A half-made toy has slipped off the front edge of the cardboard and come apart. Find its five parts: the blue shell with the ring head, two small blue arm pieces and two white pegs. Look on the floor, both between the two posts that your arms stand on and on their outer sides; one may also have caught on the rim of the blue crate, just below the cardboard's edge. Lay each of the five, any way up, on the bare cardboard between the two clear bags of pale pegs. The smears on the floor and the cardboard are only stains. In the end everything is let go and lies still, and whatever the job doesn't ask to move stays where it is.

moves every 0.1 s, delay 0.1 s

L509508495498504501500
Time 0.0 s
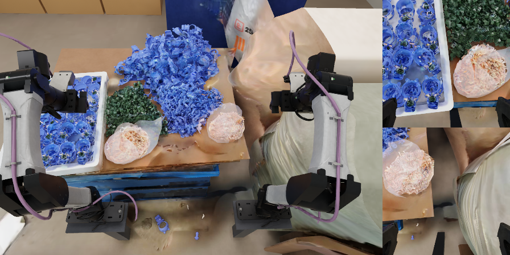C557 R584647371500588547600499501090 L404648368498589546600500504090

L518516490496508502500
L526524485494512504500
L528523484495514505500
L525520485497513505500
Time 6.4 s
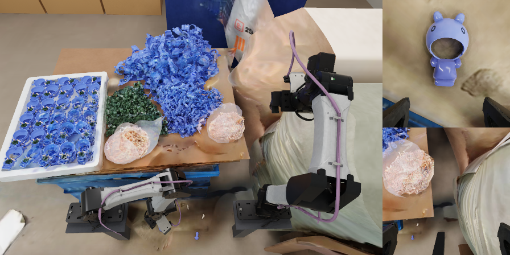C557 R584647371500588547600499501090 L463817313498600502427500432066

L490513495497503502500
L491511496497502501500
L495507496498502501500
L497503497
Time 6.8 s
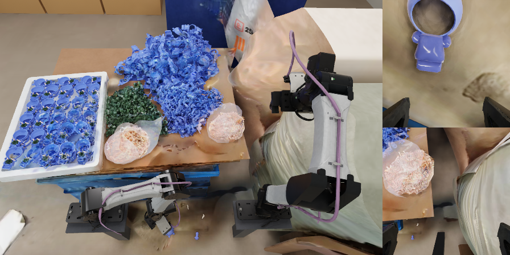C557 R584647371500588547600499501090 L463820313499600502425500434066

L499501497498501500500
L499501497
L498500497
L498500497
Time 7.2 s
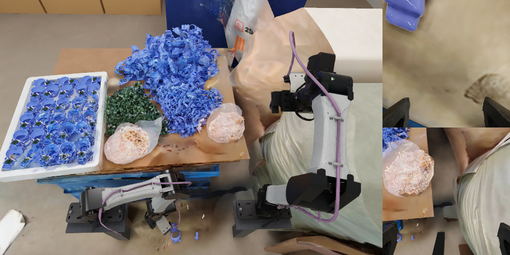C557 R584647371500588547600499501090 L463821313499600502425501434066

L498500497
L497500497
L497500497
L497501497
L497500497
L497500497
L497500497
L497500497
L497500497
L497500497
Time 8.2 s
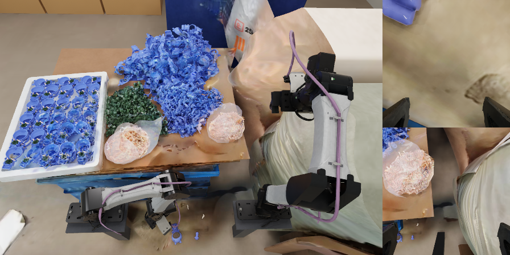C557 R584647371500588547600499501090 L463821313499600502425501434066

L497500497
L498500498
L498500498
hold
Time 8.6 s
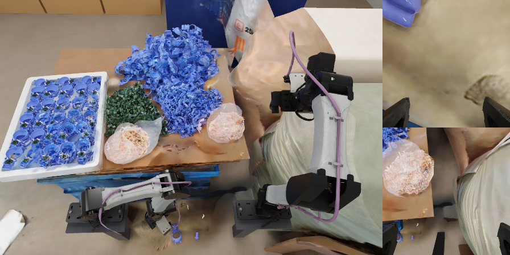C557 R584647371500588547600499501090 L463821313500600501425500434066

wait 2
L507499496500504501500
L515499492500507501500
L528497488500513500500
L539494485500516500500
L533493490500512499500
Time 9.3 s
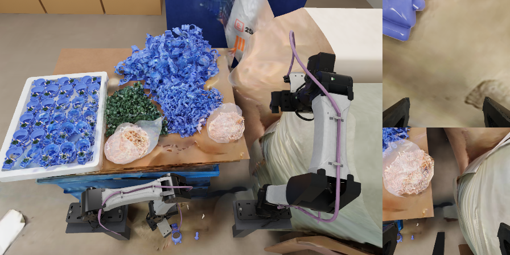C557 R584647371500588547600499501090 L466821310499600500420499441066

L532493491500511499500
L525495491500511501500
L522496490500511502500
L523495489500511501500
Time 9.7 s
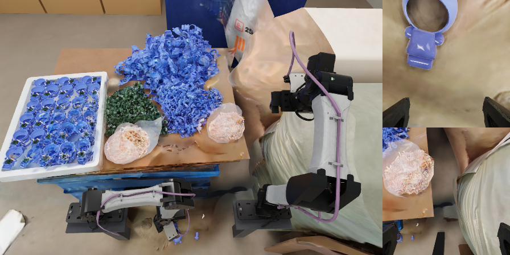C557 R584647371500588547600499501090 L476820307500600500413500451066

L521496492500509501500
L518498494500507500500
L514499495500506500500
L512500494500505500500
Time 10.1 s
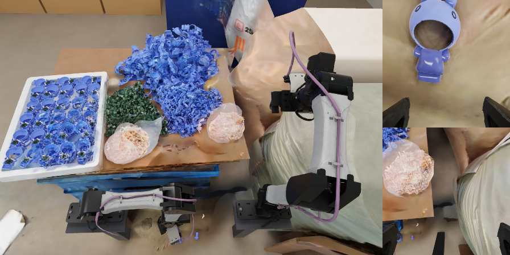C557 R584647371500588547600499501090 L480820304499600500409499458066

L512501494500505500500
L512502494500505500500
L509502495500505501500
L504502496500503501500
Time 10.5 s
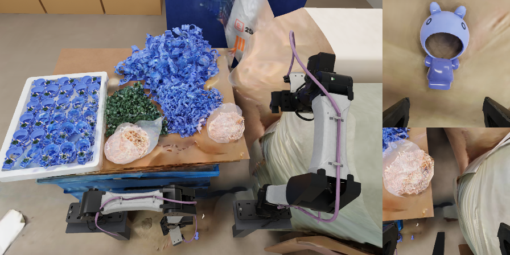C557 R584647371500588547600499501090 L484820303500600500407500462066

L499502497
L497501497
L497502497
L497501497
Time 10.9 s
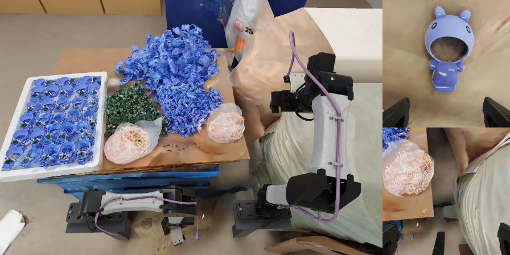C557 R584647371500588547600499501090 L485820303500600500407500463066

L498502497
L498501497
L498501497
L498502497
L498502498
L498501498
L498502498
L498501498
L498501498
L499509499
L500517500
L500522501
L495523501500501503500
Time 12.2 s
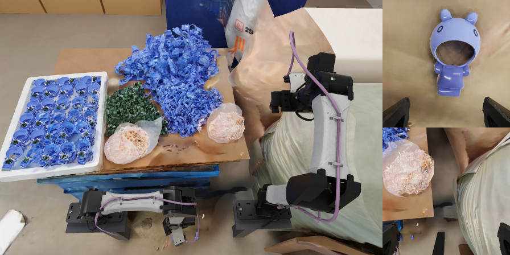C557 R584647371500588547600499501090 L487823303502600500407502464066

L490520501500501504500
L491515501500501504500
L491513501
L492512501
